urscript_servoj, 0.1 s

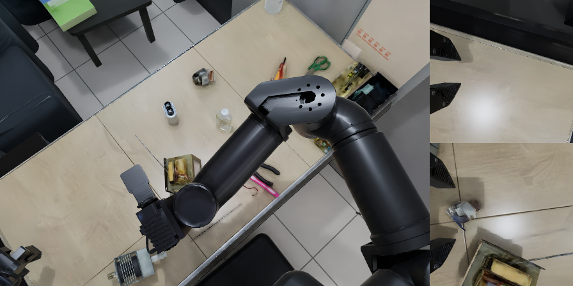R joints 85 -163 -71 -115 -164 -16 -74, 355 49 66, 17 -2 -99, -7 -100 0, 71. L joints -90 74 -89 -102 158 41 74, 443 361 132, 17 6 -98, 32 -95 0, 32. Camera 212 -8 904, 26 -19 -95, -59 -81 0
servoj([1.4869, -2.8419, -1.2354, -2.0119, -2.8582, -0.2774, -1.2943]) # right
rq_move(79) # right
servoj([-1.5718, 1.2974, -1.5605, -1.7812, 2.7600, 0.7139, 1.2933]) # left
rq_move(175) # left

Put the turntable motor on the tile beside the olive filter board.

servoj([1.4953, -2.8364, -1.2352, -2.0080, -2.8562, -0.2730, -1.2883]) # right
rq_move(176) # left
